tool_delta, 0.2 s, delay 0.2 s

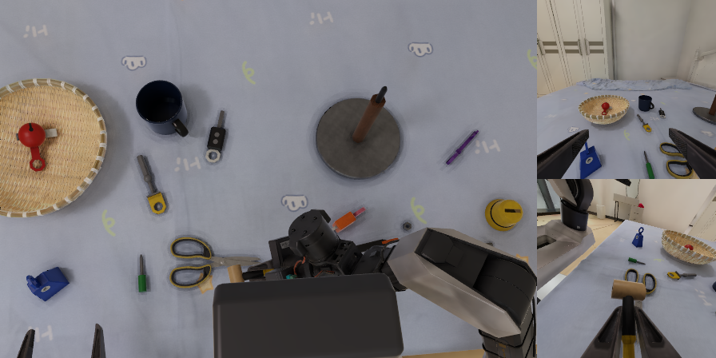R -23 921 48, -76 64 -4, -22 -19 96, 14. L -299 782 -49, -7 29 95, 100 -2 8, 94. Camera 1002, 0 97 23, 100 0 0

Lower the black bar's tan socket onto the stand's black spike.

R509553451483515529486
